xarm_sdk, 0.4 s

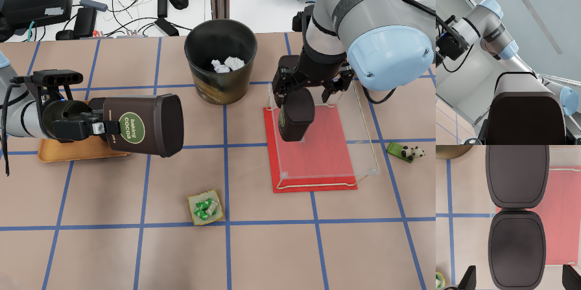R 534 -176 273, -1 0 -100, 1 -100 0, 87. L 418 160 397, -23 -93 27, -62 36 70, 66. Camera 183 1 804, 42 3 -91, -1 -100 -4
right.set_servo_cartesian([534.5, -175.7, 273.5, -179.8, 0.3, 0.7])
right.set_gripper_position(848)
left.set_servo_cartesian([417.7, 160.2, 397.0, 68.6, -41.5, 0.7])
left.set_gripper_position(641)

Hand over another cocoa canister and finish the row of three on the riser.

right.set_servo_cartesian([532.0, -171.6, 274.8, -179.0, 0.4, 1.4])
right.set_gripper_position(847)
left.set_servo_cartesian([419.0, 159.7, 398.1, 68.8, -40.5, 0.5])
left.set_gripper_position(257)
